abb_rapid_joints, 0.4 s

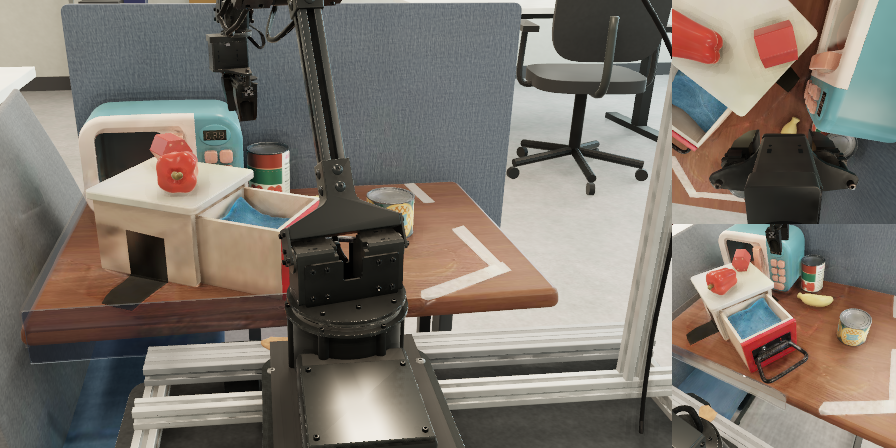R joints 12 29 -28 2 90 -93, 404 91 173, 1 -1 -100, 97 26 1, 53. Camera -523 65 379, 92 -10 -38, -11 -99 0
MoveAbsJ [12.3,29.2,-27.8,2.1,90.1,-92.9], vmax, fine, tool0;
g_MoveTo 52.6;

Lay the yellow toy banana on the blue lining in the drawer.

MoveAbsJ [5.0,33.0,-29.5,1.7,88.1,-94.1], vmax, fine, tool0;
g_MoveTo 53.2;
